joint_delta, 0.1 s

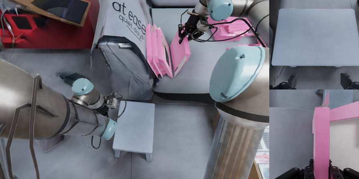R joints 82 -47 59 -99 -76 -8, 780 -213 137, -2 24 -97, 0 97 24, 27. L joints 65 -57 131 -169 -104 -110, 451 170 -95, -2 -26 -97, -100 9 0, 88. Camera 108 29 758, 52 2 -86, 1 -100 -1

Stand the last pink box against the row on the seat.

R562504474495384565509
